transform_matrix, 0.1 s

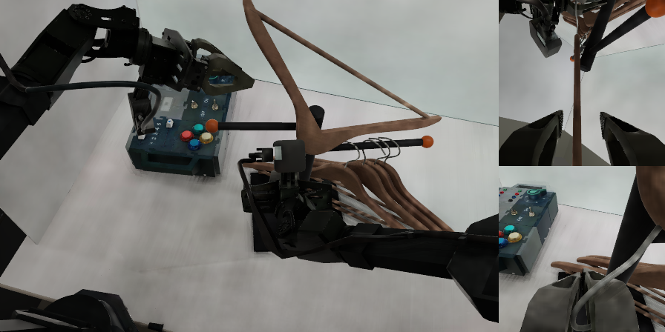R 337 4 208, 85 13 -51, 16 -99 2, 0. L 339 82 439, 30 -83 -48, 80 49 -34, 40. Camera -88 5 835, 56 8 -82, 14 -99 0
right matrix: 0.498 0.158 0.853 0.337 0.098 -0.987 0.125 0.004 0.862 0.021 -0.507 0.208; gripper: 0.000
left matrix: -0.516 0.804 0.296 0.339 0.285 0.487 -0.825 0.082 -0.808 -0.341 -0.481 0.439; gripper: 0.040

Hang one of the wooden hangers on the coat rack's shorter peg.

right matrix: 0.498 0.158 0.853 0.337 0.100 -0.987 0.124 0.004 0.861 0.024 -0.508 0.208
left matrix: -0.539 0.799 0.266 0.347 0.268 0.463 -0.845 0.047 -0.798 -0.385 -0.464 0.431
